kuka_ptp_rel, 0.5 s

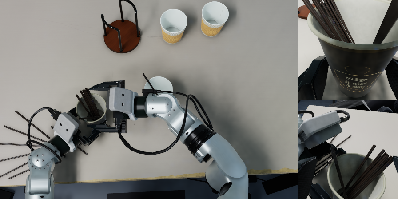R joints -66 -24 57 30 43 -1 43, 323 114 123, 5 97 -24, 99 -2 13, 81. L joints -11 21 3 2 -10 10 -43, 328 124 41, 74 -63 -26, -65 -76 1, 61. Camera 65 -18 939, 32 0 -95, 1 -100 0

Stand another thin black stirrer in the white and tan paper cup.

R: PTP_REL {A1 0.64, A2 -7.96, A3 -3.08, A4 -6.40, A5 3.32, A6 1.33, A7 0.07}
R: GRIP(81.6)
L: GRIP(58.1)
